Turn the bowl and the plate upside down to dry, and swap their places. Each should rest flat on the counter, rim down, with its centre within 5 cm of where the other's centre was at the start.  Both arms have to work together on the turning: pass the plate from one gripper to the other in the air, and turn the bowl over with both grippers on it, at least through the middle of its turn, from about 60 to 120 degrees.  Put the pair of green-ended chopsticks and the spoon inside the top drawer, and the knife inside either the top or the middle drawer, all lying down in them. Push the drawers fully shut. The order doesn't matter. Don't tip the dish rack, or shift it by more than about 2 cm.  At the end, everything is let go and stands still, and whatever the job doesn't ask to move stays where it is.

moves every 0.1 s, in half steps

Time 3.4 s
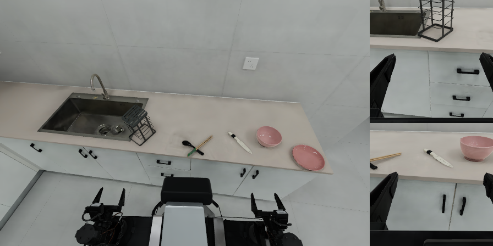C549 R578680303503499600600501497093 L412677311505499600600500495093

R500472506489498513460 L500496510493500488460
R499444512477496527460 L499496520483500475460
R492408544464496540460 L502496542470498457460
R488394573452496548475 L509496558461498444475
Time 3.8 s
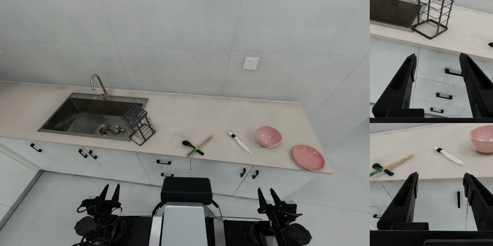C549 R577667306498512599597522499044 L412675316505509599597476498043

R485410601446504545487 L512506576455490442488
R484442585459504528500 L515510551470496469500
R449450603459490526500 L521518553468494470500
R438464621457498526500 L536528572464486452500
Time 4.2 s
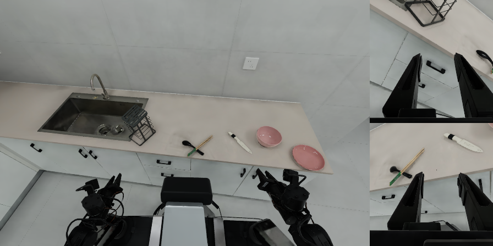C549 R573654322495537593588545487036 L414676328504528596583445513036

R445472643457512524500 L545544600455478448500
R425506640457508518500 L559572599454476456500
R419520638459510516500 L563586593456472460500
R410544629462510510500 L570602579462474468500
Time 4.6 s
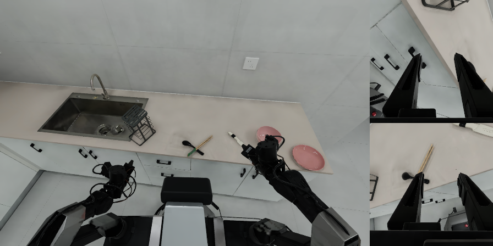C549 R561652347495558582578554467036 L424687347500551586554427543036

R404556623466510508500 L567610569467470474500
R399578607468510504500 L569622553471470477500
R399586599470512501500 L566626543475470481500
R396602583472512499500 L562630529479474487500
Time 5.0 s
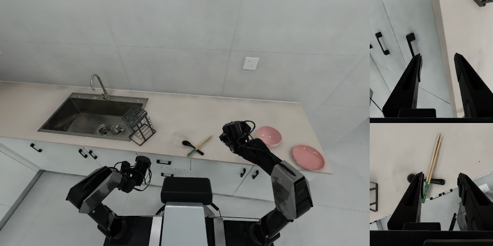C549 R545662365498571571571551451036 L435705357493564577529428562036

R396610575476512497500 L555630523484474491500
R397620559478512495500 L549630522486478495500
R400626549478512495500 L545628526488484497500
R412624532482508493500 L534610530492490498500
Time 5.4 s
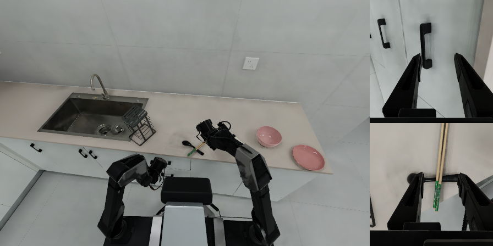C549 R527681377504580560564544437036 L445728363486570570512431571036

R423618522486508491500 L522594533496496502500
R446588509490506493500 L511564523
R462560506494502494500 L505542516
R484530503 L498522508
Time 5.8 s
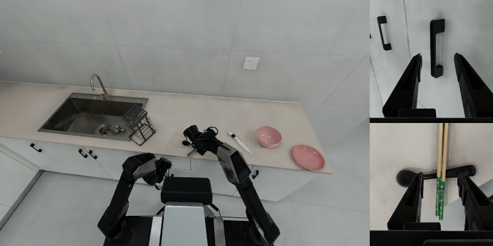C549 R516699380510584554562537431036 L449741368485571569511432572036

R492508502 L496510504
L496506498
L496508498
L496508498
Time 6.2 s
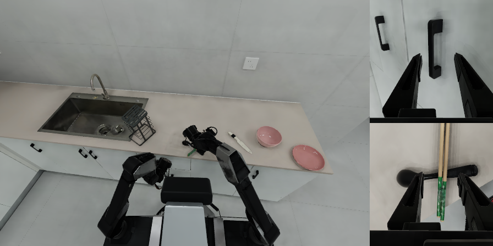C549 R516699380510584554562537431036 L449741368485570570511431572036

L496506498
L498504498
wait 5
R502514508 L506510504498500500490
R505526516 L514518507500500500490
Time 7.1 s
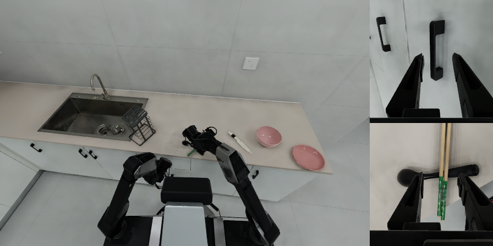C549 R515700381510583555563537432036 L449743369484571569512432572029

R511548525 L527532515500500500495
R517562529 L533542518
R519564527 L523540523
R515558519 L509536524
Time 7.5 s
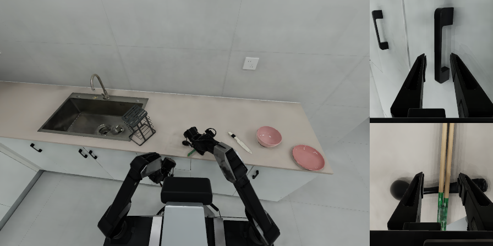C549 R516709386510583555563537432036 L454750372485571569512432573026

R509546512 L501526522
R508536508 L497520520
R506524506 L497512514
R506516506 L498508510
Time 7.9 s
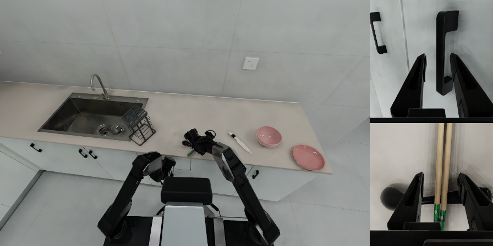C549 R517715387511583554563537432036 L454753376484571569512432573026

R506510504 L500504504
R506506502
R506504502
R504502502
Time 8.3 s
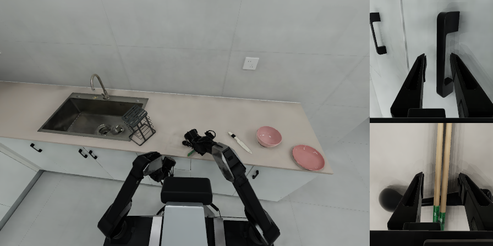C549 R517716387511583554563536432036 L454754376484571569511432573026

R504502502
R504502502
R504502502
hold
hold
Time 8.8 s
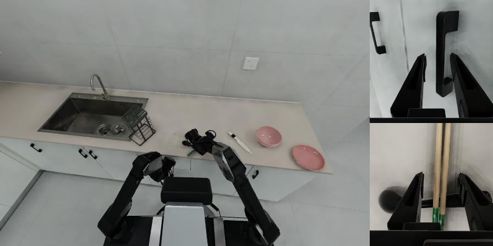C549 R517716387511583554563537431036 L454754376484571569511432573026

hold
hold
R500500500500498500464 L500500500500500500473
R500500500500498500464 L500500502500500500473
R500498500500500502478 L500500500500500500486
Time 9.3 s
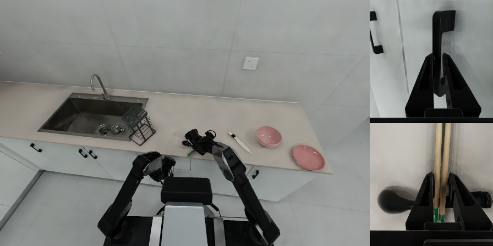C549 R517716387510583554563536432015 L454753377485570570511431572009

R500498500500500502486 L500502498498500500491
R500500500500500500486 L500502498498500500491
R500500500500500500486 L500502498498500500491
hold
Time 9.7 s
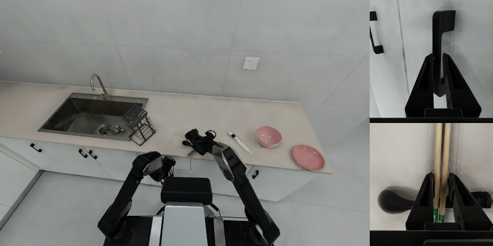C549 R517716388510584554563537432015 L454753377485570569511431572009

hold
R500484500 L497502486
R498468502 L495502472
R480442499498484498490 L489502442494500502491
R464424496498470496490 L486502421490500504491
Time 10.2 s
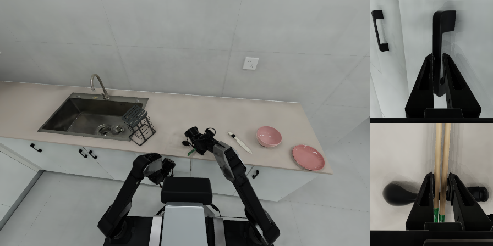C549 R516710387508585552569533435015 L453753371485571568510432573009

R435448485500448490490 L483502403486500505491
R413478476501430488490 L483504397482502505491
R400506463501420486490 L481504393478502505491
R404516459501420484490 L481504391476502507491
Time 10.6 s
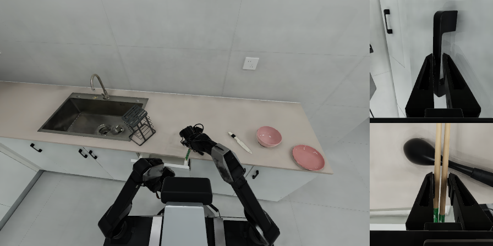C549 R503706384493585553592526470015 L451753356484576562510438578009

R408516457505420484490 L483504391476504507491
R406512457509420486490 L483506391478504505491
R411514448511420485490 L483506397480504505492
R411512446513420487490 L485506403482504503492
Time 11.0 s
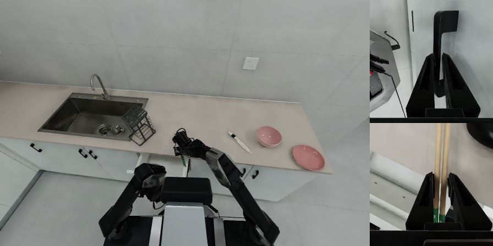C549 R484709374471584547593513534014 L447753336482583553511448585008

R417512442515422489490 L485506409486504503492
R417508442520422491490 L488508413488504503492
R431512443518432491490 L488508424490506502492
R439510451516444493490 L491508436492506502492
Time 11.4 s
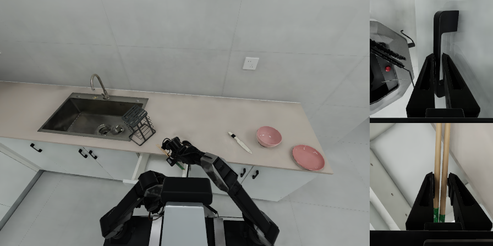C549 R470710364455581538564499577014 L445753322482584550512451586008

R458508466512462495490 L494508454492504500492
R471508477508476498490 L496508466494502500492
R485508487502488500490 L499508480494502500492
R494506492 L499508486494502500492
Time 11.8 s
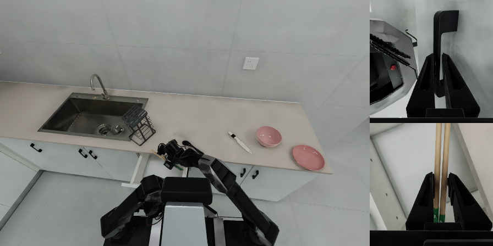C549 R465711361451580535552495585014 L445753318482585550512451587008

R496502496 L502508490494502500492
R496502498 L502508490494502500492
R496502496 L502508490494502500492
R496500496 L500508490494502500492
R496500496 L500508490494502500492
L502508490494502500492
L502508490494502500492
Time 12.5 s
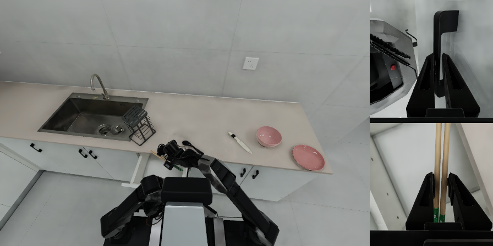C549 R465712360451580534552495585014 L445753318482585550512451587008

L502508490494502500492
L500508490494502500492
L500508490494502500492
L502508490
R490506493504490498490 L500504496498500500492
R479514485508480496490 L500500500500500500492
R461534474510466496490
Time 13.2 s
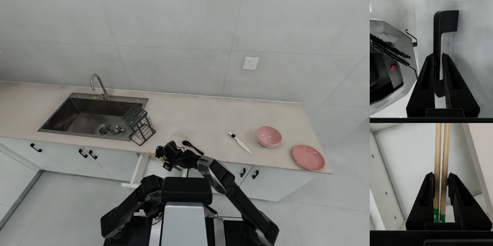C549 R462713358448579532542491590014 L445753318482585550512451587008

R450552470512456493490
R455580478508466492490
R461600486502476490490
R476614497498488490490
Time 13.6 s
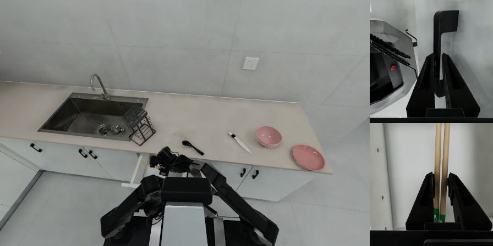C549 R454724355445580526522484596014 L445753318482585550512451587008

R486620505494496490490
R496620506494500490490
R500614506496500492490
R506608506
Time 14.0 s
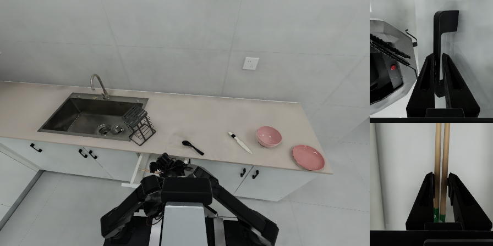C549 R452747355449583522519486597014 L445753318482585550512451587008

R508600506
R510584505
R510572502
R508556502
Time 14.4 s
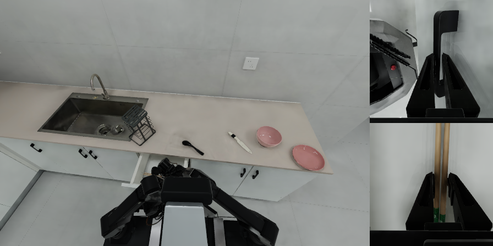C549 R452762355450584521518486597014 L445753318482585550512451587008

R506542502
R504526504
R502514506
R502504506
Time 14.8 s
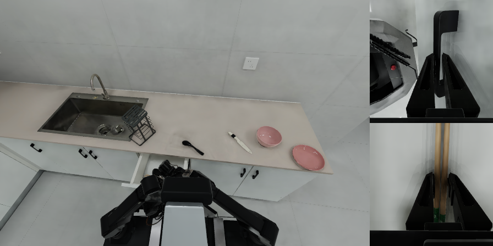C549 R452767355450584521518487597014 L445753318482585550512451587008

R502502506
R502500506
R504500504
R504500504
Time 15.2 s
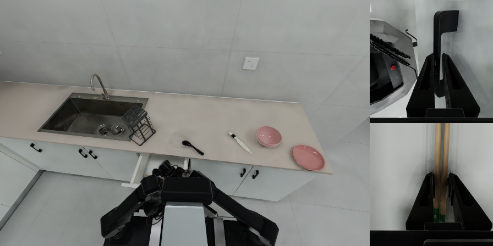C549 R452767355450584521518486597014 L445753318482585550512451587008

R504500504
R504500504
R502500504
hold
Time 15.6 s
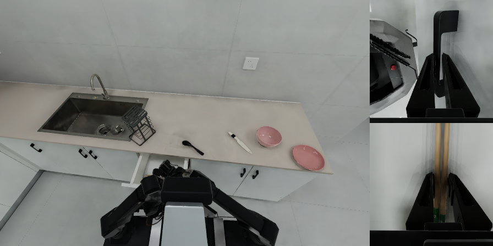C549 R453767355450584521519487597014 L445753318482585550512451587008

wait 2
R500498500500500500516
R500498500500500500516
R500484500500500500513
R500470500
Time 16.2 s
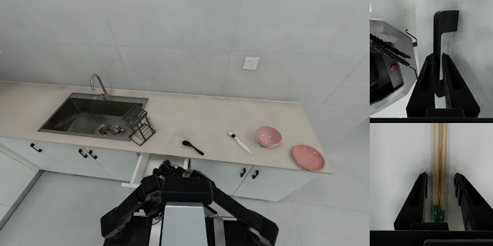C549 R453766355450584521519487597029 L445753318482585550512451587008

R500428500
R502394500
R506360498504500504500
R508346498504500508500
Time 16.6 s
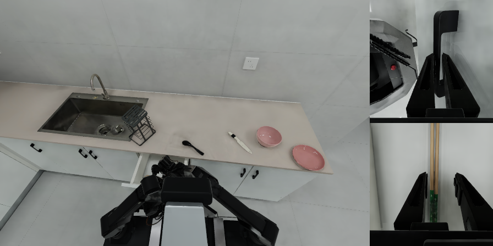C549 R454748354450584521518487597029 L445753318482585550512451587008

R514340495506500510500
R518340495509502512500
R534346500509504512500
R548352508507506512500
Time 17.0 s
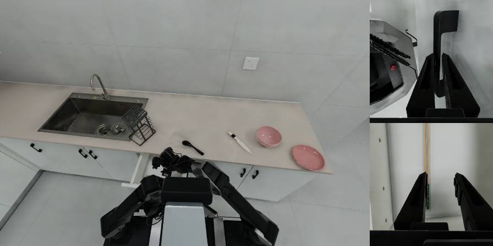C549 R458724353446580524520484597029 L445753318482585550512451587008

R576384538504512508500
R595412563502516506500
R608452581498522502500
R612480587496524498500
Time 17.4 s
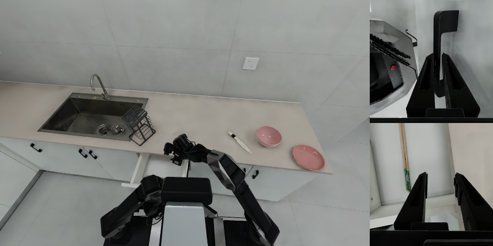C549 R476706365445578532531484594029 L445753318482585550512451587008

R612494583494524498500
R614496578494524498500
R620496574494524500500
R622492570496524500500
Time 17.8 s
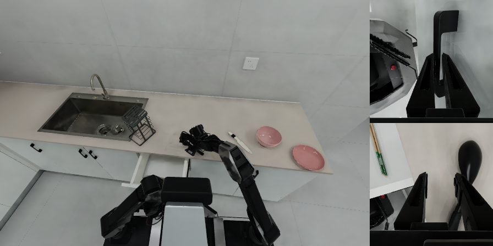C549 R495707378451580535543488589029 L445753318482585550512451587008

R625492564496524500500
R627494556494524500500
R631494548494524500500
R634492543496524502500
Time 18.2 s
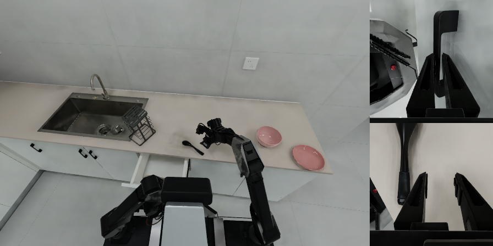C549 R523706391457581540558491581029 L445753318482585550512451587008

R636490537496524502500
R638492529494526502500
R637494521494526502500
R637490517496526502500
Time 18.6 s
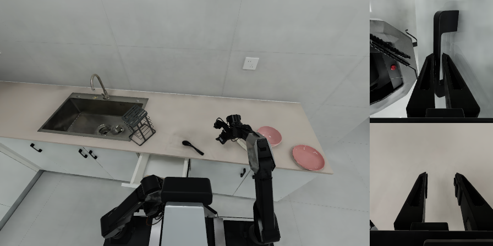C549 R546706395462582542569495572029 L445753318482585550512451587008

R639488507496526504500
R640490501496526504500
R626492496496522504500
R608494491496520504500
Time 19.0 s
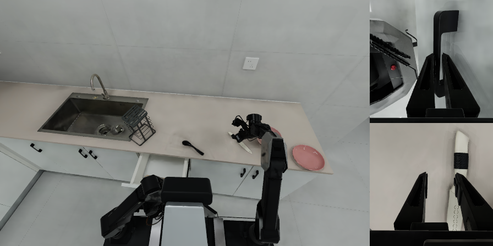C549 R572705396467583545580499560029 L445753318482585550512451587008

R572494492498514502500
R546494494500510500500
R520494497
R506494500
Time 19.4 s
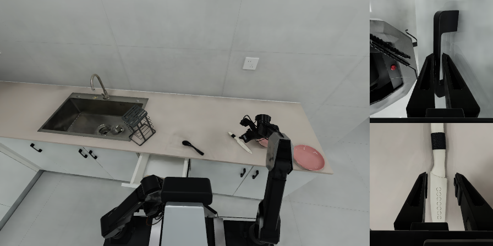C549 R582704395470583547584500554029 L445753318482585550512451587008

hold
hold
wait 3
R494510508500498500511
R491520514500498500511
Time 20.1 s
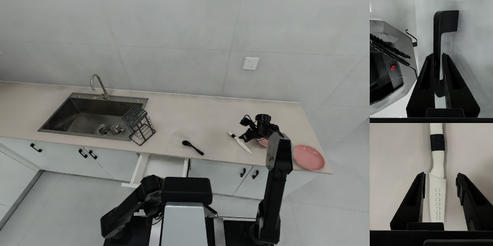C549 R583704396470582548584499554036 L445753318482585550512451587008

R487540523500498500506
R481558527498496500500
R481560523
R487556517
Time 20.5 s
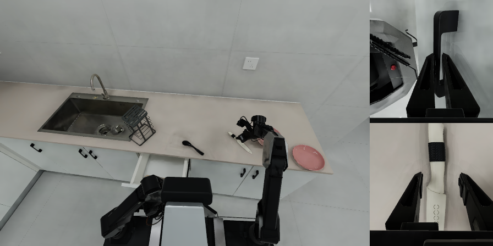C549 R580712401469582548583499556039 L445753318482585550512451587008

R490544508
R492538504
R494528500
R494522500
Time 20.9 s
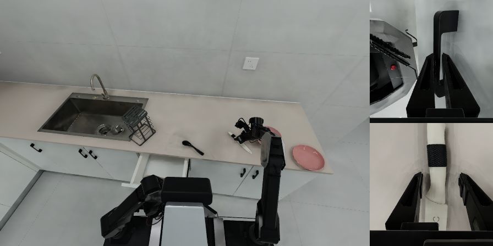C549 R579717402468582548583499556039 L445753318482585550512451587008

R496514498
R496510498
R498508498
R498506498
R498506498
R498506498
R498506498
